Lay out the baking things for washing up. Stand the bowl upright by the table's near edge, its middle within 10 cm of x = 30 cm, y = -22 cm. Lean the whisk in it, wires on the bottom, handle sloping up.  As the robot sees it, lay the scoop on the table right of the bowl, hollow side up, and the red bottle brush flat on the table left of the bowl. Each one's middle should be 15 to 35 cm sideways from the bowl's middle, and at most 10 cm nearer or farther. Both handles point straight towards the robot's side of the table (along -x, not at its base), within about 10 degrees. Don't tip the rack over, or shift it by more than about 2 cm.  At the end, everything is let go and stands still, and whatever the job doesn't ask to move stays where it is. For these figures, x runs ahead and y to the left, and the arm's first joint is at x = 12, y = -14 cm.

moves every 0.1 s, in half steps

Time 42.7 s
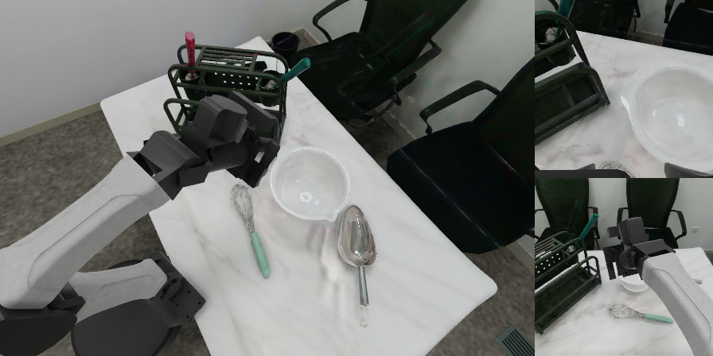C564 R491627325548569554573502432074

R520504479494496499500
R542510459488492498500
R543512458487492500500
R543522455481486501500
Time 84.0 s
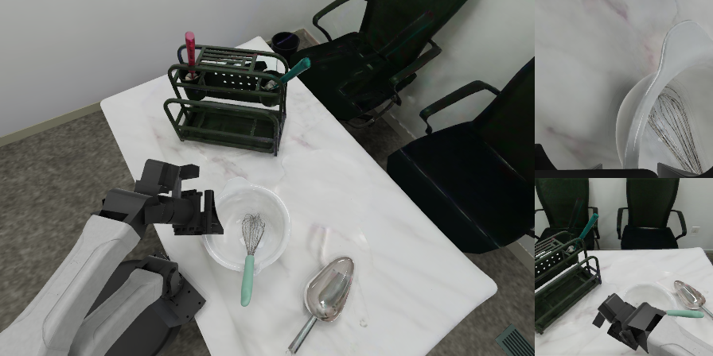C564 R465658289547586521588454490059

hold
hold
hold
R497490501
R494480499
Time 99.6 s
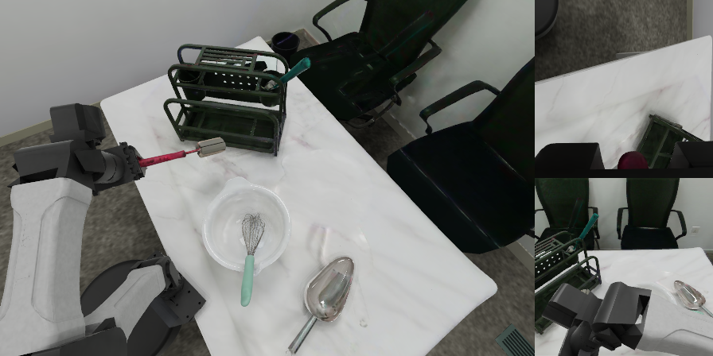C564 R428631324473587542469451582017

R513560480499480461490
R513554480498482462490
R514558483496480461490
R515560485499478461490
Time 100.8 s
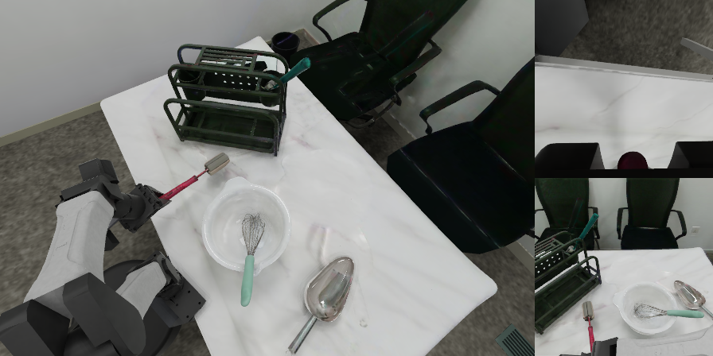C564 R432664316508596526432486572017

R512546502497478467490
R512544499495480468490
R512538499496484478490
R507528504501488485490
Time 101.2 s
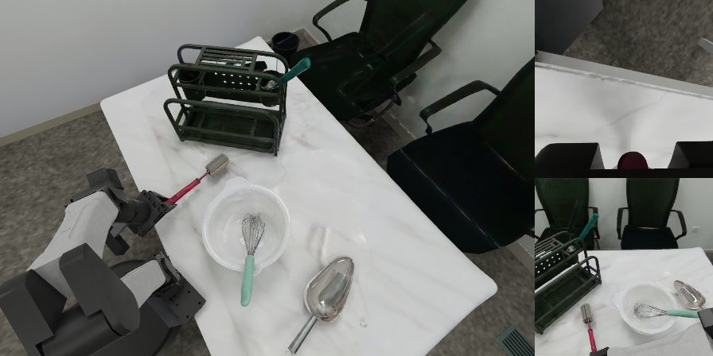C564 R433672316516596525426495567017

R504524502501490489490
R504522500499492490490
R502518501499494490490
R502516501499494493490
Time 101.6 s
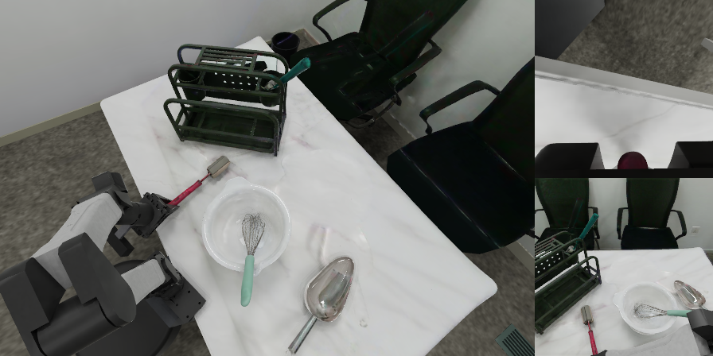C564 R434676316517595524426496567017

R502516501501494494490
R500514500501492494490
R501512498499494493490
R501510498498494492490
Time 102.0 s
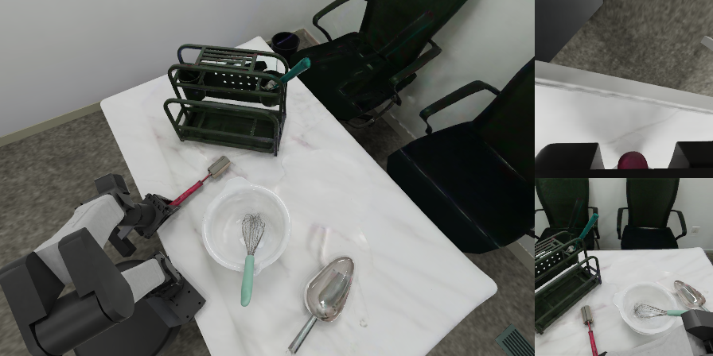C564 R434678317518595526426496567017

R499508497497494494524
R497506496498492495524
R497504496497492496522
R496502498497492496500
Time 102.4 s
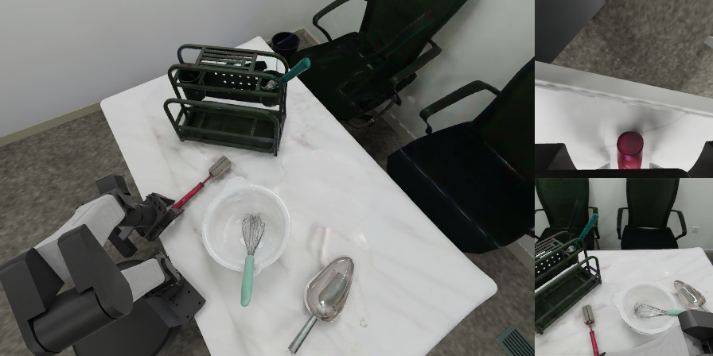C564 R434679316519595525426497567041

R496500500499492497500
R496500500499494497500
hold
hold
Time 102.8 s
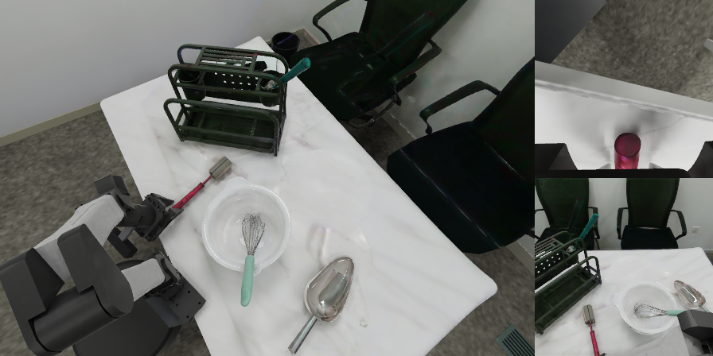C564 R434679316519595525424498565041

hold
hold
hold
R498488499501500498518
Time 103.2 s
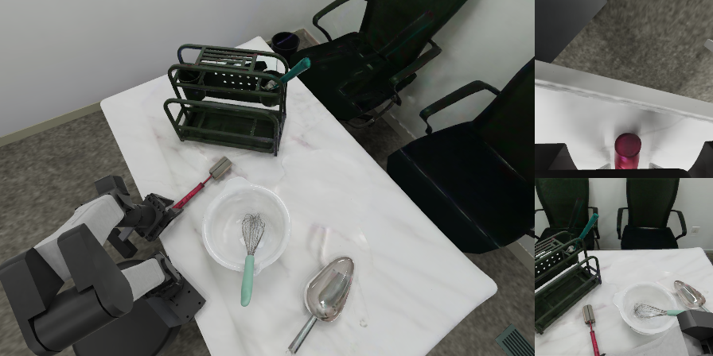C564 R434679316519595525423498564046

R496478500500500500518
R491456500502502501508
R482434508507502504500
R470412513513504509500
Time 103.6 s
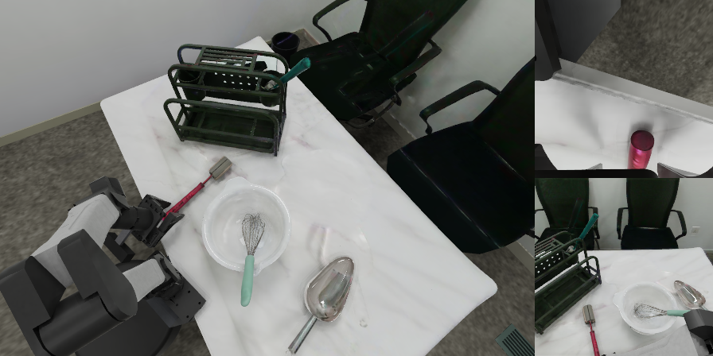C564 R434675313523595520422505562059

R467402511515506510500
R475396512513508509500
R483394516515508510500
R487420520515508510500
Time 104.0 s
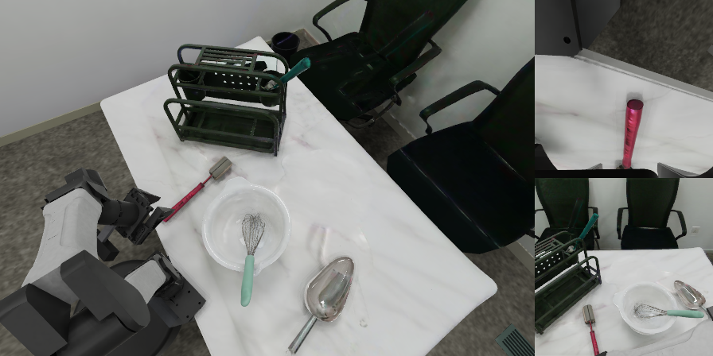C564 R431661312522595522422504562059

R488450518513508509500
R492472511510506507500
R495478509508506507500
R494478511508506507500
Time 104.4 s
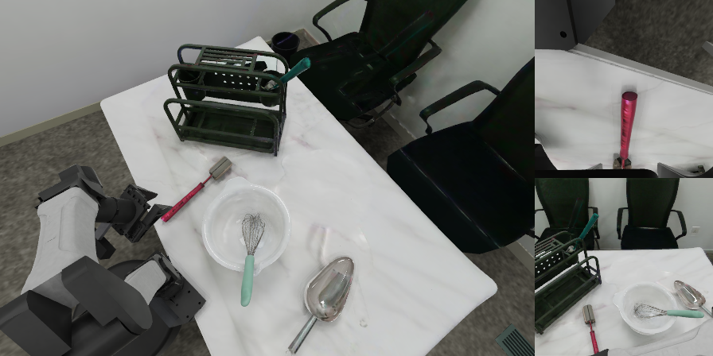C564 R431659313521595523422502563059

R494478511508506507500
R495480509506504506500
R497486505504504505500
R498494504
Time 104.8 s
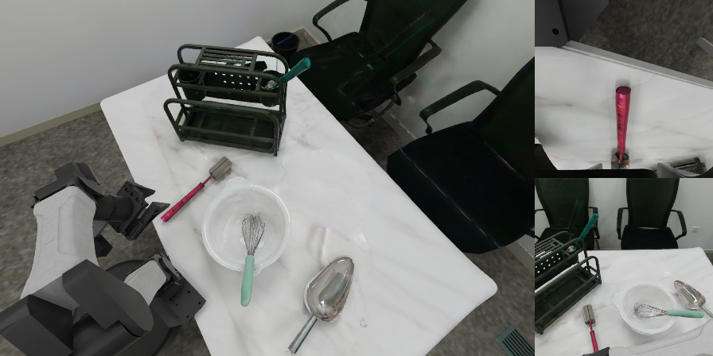C564 R430657314519595526423498564059

hold
hold
hold
hold
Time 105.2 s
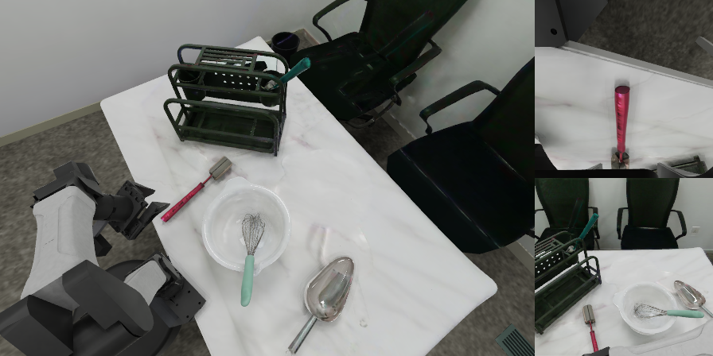C564 R430656314519595526424498564059

hold
hold
hold
hold
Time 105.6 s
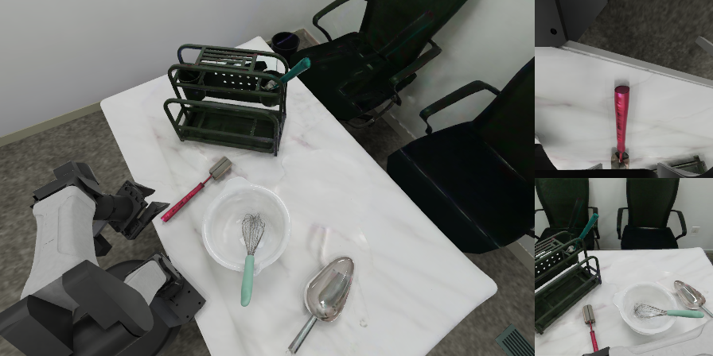C564 R430656314519595526424498564059

hold
hold
hold
hold
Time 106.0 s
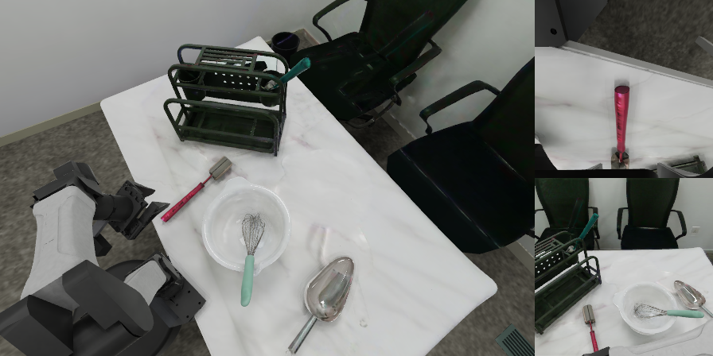C564 R430656314519595526424498564059

hold
hold
hold
hold
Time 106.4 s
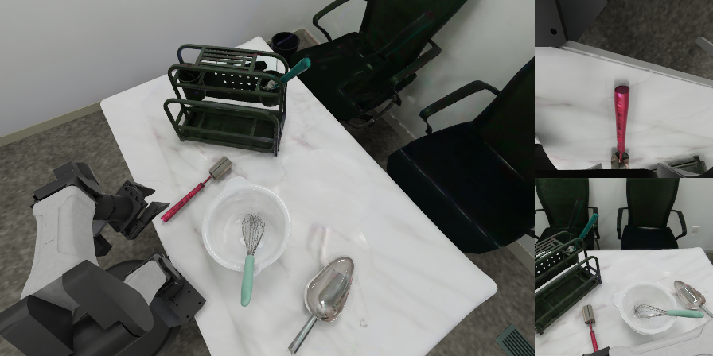C564 R430656314519595526424498564059

done
